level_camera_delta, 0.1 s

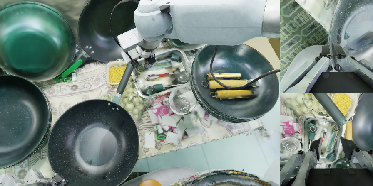R 11 767 425, -8 99 13, -44 -15 89, 42. L -250 857 14, 11 97 20, 54 -23 81, 7. Camera 939, 0 93 37, 100 0 0

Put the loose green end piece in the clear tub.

R557515531507533501499 L500500500500500500493
